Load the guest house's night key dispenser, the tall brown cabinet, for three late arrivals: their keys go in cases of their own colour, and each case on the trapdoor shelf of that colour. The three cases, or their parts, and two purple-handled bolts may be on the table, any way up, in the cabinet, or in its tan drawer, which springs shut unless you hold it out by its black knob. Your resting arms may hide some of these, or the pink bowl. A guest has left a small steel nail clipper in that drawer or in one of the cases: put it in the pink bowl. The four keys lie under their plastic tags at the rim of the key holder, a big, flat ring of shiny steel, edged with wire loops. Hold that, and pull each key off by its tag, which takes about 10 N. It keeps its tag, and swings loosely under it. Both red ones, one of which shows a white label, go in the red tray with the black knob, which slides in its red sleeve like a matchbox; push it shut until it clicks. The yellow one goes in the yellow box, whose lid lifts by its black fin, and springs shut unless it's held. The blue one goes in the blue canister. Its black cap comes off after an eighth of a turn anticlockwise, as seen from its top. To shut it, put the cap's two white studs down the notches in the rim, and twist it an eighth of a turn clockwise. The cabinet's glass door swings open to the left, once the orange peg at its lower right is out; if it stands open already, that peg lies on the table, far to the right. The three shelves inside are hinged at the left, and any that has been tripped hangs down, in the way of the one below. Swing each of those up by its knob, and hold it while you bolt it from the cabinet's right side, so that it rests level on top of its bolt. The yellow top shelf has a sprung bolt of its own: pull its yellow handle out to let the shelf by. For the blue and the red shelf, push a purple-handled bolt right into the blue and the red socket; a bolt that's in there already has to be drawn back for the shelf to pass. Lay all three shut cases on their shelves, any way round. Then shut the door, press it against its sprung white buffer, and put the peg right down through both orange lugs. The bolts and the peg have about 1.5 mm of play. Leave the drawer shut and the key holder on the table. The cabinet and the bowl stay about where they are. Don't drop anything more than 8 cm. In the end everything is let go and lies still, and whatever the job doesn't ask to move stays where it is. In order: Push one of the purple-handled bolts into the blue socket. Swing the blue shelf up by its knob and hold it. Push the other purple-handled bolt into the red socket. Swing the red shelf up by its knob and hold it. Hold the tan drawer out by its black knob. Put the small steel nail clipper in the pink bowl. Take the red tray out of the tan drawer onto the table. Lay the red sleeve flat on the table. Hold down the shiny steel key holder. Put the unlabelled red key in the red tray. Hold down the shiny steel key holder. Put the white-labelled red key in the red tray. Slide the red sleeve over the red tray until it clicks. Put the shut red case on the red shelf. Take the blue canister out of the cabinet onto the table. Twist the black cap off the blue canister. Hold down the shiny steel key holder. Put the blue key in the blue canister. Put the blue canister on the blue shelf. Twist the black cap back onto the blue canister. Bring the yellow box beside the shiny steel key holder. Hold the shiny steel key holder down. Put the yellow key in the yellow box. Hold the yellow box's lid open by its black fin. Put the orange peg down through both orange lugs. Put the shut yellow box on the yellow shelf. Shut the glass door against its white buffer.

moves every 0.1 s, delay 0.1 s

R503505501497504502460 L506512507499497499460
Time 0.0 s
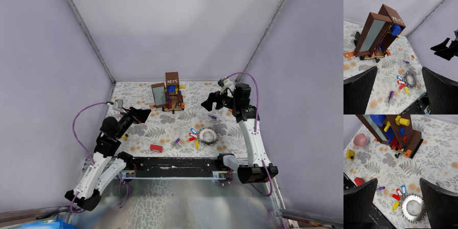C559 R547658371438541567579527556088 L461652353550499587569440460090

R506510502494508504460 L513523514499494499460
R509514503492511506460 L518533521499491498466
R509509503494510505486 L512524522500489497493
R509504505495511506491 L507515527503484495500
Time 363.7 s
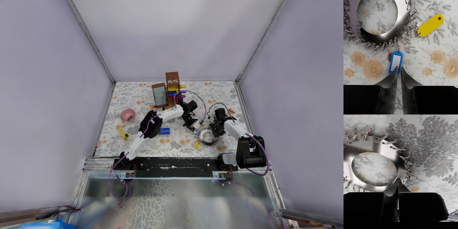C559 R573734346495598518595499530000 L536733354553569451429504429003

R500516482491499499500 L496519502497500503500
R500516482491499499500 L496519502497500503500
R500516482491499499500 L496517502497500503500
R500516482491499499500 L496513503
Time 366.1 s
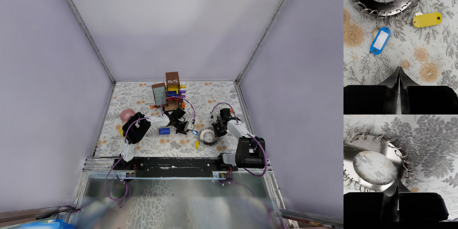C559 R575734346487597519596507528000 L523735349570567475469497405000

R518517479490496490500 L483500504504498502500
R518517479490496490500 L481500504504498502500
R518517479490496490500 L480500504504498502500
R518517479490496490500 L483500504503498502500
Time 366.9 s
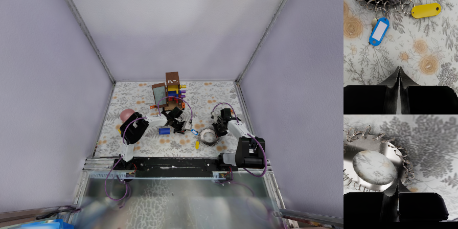C559 R575734346487597519596507529000 L519735350570567476469498405000

R518517479490496490500 L490500502503498503500
R518517479490496490500 L490500502503498502500
R518517479490496490500 L490500502503498502500
R518517479490496490500 L491500502503498502500
R517517479490496490500 L493500503503498502500
R517517479490497490500 L494500503503498502500
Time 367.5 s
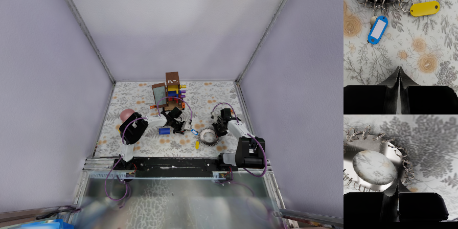C559 R575734346487597519596507529000 L518735350570567476469498405000

R518517479490497490500 L494500503503498502500
R518517479490497490500 L493500503503498502500
R518517479490497490500 L493500503503498502500
R518517479490497490500 L494499503503498502500
R517517479490497490500 L494500503503498502500
R517517479490497490500 L493500503503498502500
R518517479490497490500 L493500503503498502500
R518517479490497490500 L494500504503498502500
R518517479490497490500 L494500503503498502500
R518517479490497490500 L494500503503498502500
R517517479490496490500 L494500503503498502500
R518517479490497490500 L494500503503498502500
R518517479490497490500 L494500504503498502500
R518517479490497490500 L494500503503498502500
R518517479490497490500 L496499503
R518517479490497490500 L497499503
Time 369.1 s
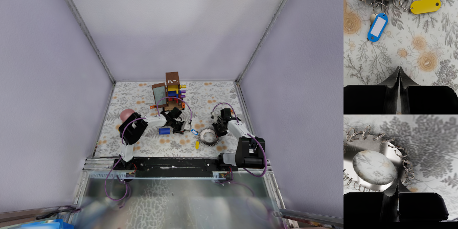C559 R575734346487597519596507529000 L517735350569568477470499405000

R517517479490497490500 L498500503
R517517479490497490500 L499499503
R518517479490497490500 L499499502
R518517479490497490500 L506478510502500499540
R517517479490496490500 L513457518503500498540
R518517479490497490500 L520455520503506498540
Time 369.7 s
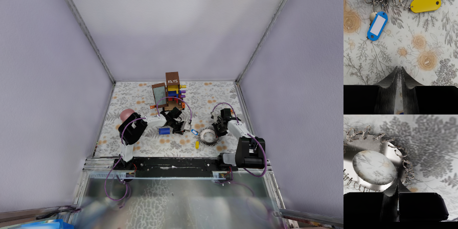C559 R575734346487597519596507529000 L517735350568569477470498405022

R518517479490497490500 L527460521504513497528
R517517479490497490500 L526478512502520499524
R517517479490496490500 L523499502497525502514
R518517479490497490500 L520509495495528504500
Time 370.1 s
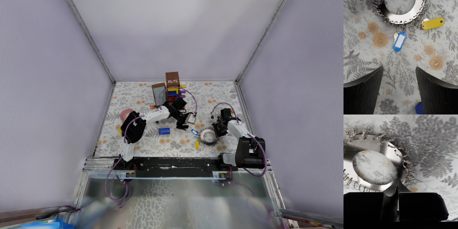C559 R575734346487597519596507529000 L526720359568569476461507408065

R518517479490497490500 L520505491495530503500
R517517479490497490500 L514500488495523501500
R518517479490497490500 L512500485495521500500
R517517479490497490500 L509505484494519501500
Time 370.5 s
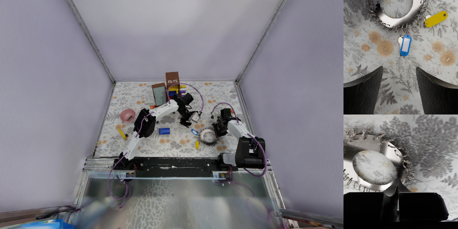C559 R575734346487597519596507529000 L531722362559572462442505419066

R518517479490497490500 L511506487494516499500
R518517479490497490500 L508512486494511499500
R518517479490497490500 L501514482493507500500
R517517479490497490500 L504511485494505499500
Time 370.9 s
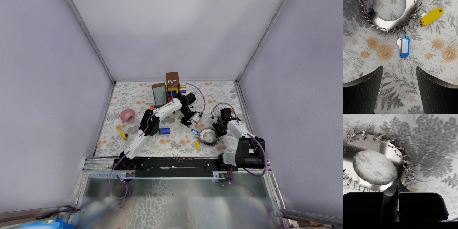C559 R575734346487597519596507529000 L533723362553572455432504427066

R517517479490497490500 L506513487495504498500
R518517479490497490500 L507515488495503498500
R518517479490497490500 L507518489495503498500
R518517479490497490500 L508515490495503498500
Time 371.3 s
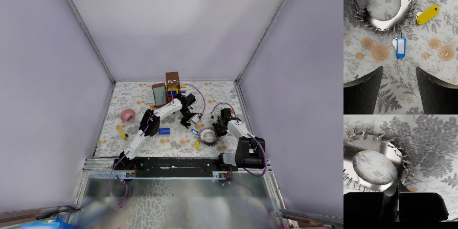C559 R575734346487597519596507529000 L531725361551572453431502428066

R518517479490497490500 L510511492496503497500
R517517479490497490500 L510510492496502497500
R518517479490497490500 L510509492496502497500
R518517479490497490500 L511508492496502497500
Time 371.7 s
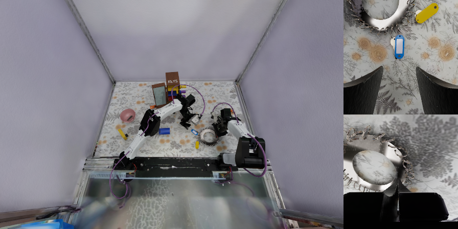C559 R575734346487597519596507529000 L531726361550572452430501428066

R517517479490497490500 L510508491496502497500
R517517479490497490500 L510508491496502497500
R517517479490497490500 L510508491496502497500
R518517479490497490500 L509508491496502497500
R518517479490497490500 L509508491496502498500
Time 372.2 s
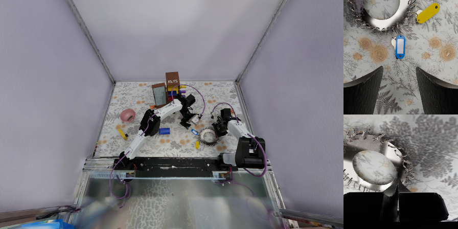C559 R575734346487597519596507529000 L531726361551572452430502428066

R517517479490497490500 L507508492496501498500
R517516479490497490500 L507507493496501498500
R518517479490497490500 L506506494496501498500
R518517479490497490500 L506505494497501498500
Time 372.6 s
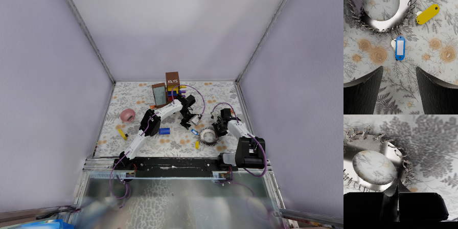C559 R575734346487597519596507529000 L532727360551571452430502429066

R517517479490497490500 L506505494497501499500
R517517479490497490500 L506505494497501499500
R518517479490497490500 L506505494497501499500
R518517479490497490500 L506505495497501499500
R517517479490497490500 L506505495497501499500
R517517479490497490500 L505505495497501499500
R518517479490497490500 L506504495497501499500
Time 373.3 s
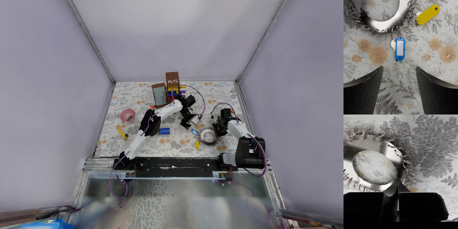C559 R575734346487597519596507529000 L532727360551571451430501429066

R518517479490497490500 L506503495497501498500
R518517479490497490500 L506503495497501498500
R517517479490497490500 L506503495497501498500
R517517479490497490500 L506503494497501498500
R517516479490497490500 L506503494498501499500
R518517479490497490500 L505503495
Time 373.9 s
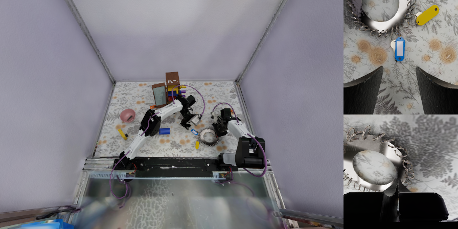C559 R575734346487597519596507529000 L532727360551570451430501429066

R518517479490497490500 L505503497
R517517479490497490500 L504503497
R517517479490497490500 L504503498
R517517479490497490500 L504503498
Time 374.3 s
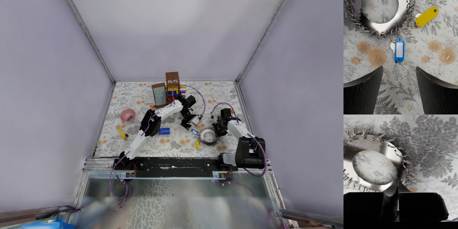C559 R575734346487597519596507529000 L533727359551570450429501429066

R518517479490497490500 L504503498
R518517479490497490500 L504503498
R517517479490497490500 L504503498
R517517479490497490500 L504503498
R518517479490497490500 L504503498
R518517479490497490500 L504503498
R517517479490497490500 L503503499
R517517479490497490500 L503501500
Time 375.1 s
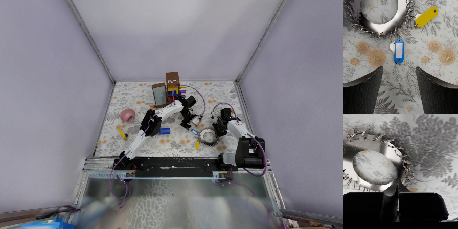C559 R575734346487597519596507529000 L533728359551570450429501429066

R518517479490497490500 L502499500
R518517479490497490500 L502497500
R517517479490497490500 L502497500
R517517479490497490500 L502497500
R518517479490497490500 L503505500499501499500
R517517479490497490500 L503514500
R518517479490497490500 L503517500
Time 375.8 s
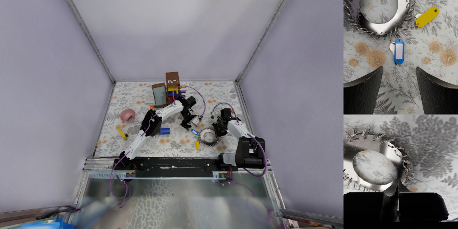C559 R575734346487597519596507529000 L533730359551570449429500429066

R518517479490497490500 L503516500
R517517479490497490500 L502513499
R517517479490497490500 L501513499
R518517479490497490500 L503509496
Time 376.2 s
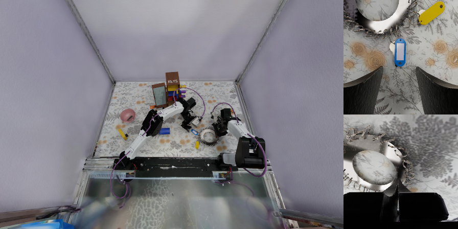C559 R575734346487597519596507529000 L534734359551569449429500429066

R518517479490497490500 L505507493
R517516479490497490500 L505504492
R517517479490497490500 L506503492
R518517479490497490500 L505502492
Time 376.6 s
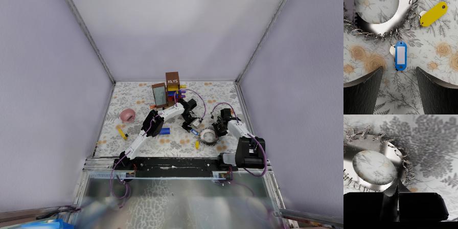C559 R575734346487597519596507529000 L535735358551569449428502430066

R518517479490497490500 L504502492
R517517479490497490500 L503502492
R517517479490497490500 L501502494
R518517479490497490500 L500502495
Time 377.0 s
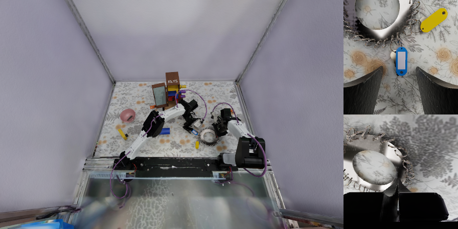C559 R575734346487597519595507529000 L537735356552569449428502430066

R518517479490497490500 L499502496
R518517479490497490500 L499502496
R517516479490497490500 L498502496
R517516479490497490500 L498502497
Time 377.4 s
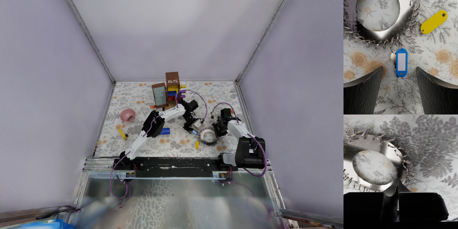C559 R575734346487597519595507529000 L538735356552568448429501430066

R518517479490497490500 L498502497
R518517479490497490500 L498502497
R517517479490497490500 L498502497
R517517479490497490500 L498502497
R518517479490497490500 L498502497
R518517479490497490500 L498502497
R517516479490497490500 L498502497500501501460
R517517479490497490500 L497502498501501501460
R518517479490497490500 L498502499502501501460
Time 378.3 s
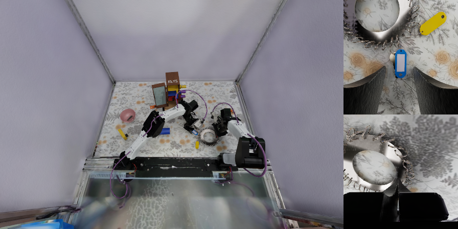C559 R575734346487597519595507529000 L538736355552567448429500430041

R518517479490497490500 L497502501502500501472
R518516479490497490500 L497502502502500501477
R517517479490497490500 L497502502503500501478
R517517479490497490500 L497502502502501501478
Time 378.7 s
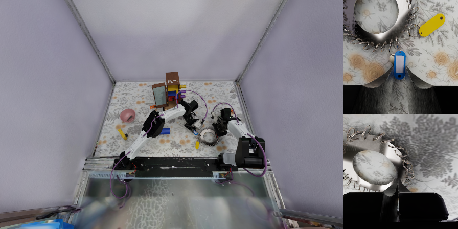C559 R575734346487597519595507529000 L538736355552567447429500430022

R517517479490497490500 L497502502502501501478
R517517479490497490500 L497502502
R517517479490497490500 L497502502
R517517479490497490500 L496500500502493502490
R517517479490497490500 L494499497502486502490
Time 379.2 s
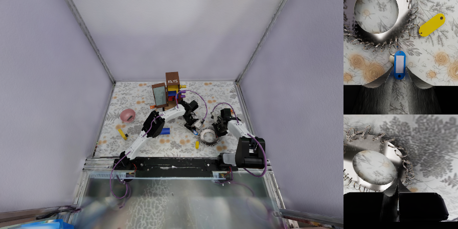C559 R575734346487597519595507529000 L538736355552567447429500430022

R517516479490497490500 L493498495502480502490
R517517479490497490500 L494497495501476503490
R517517479490497490500 L494498495499473504490
R517517479490497490500 L494497495498472504490
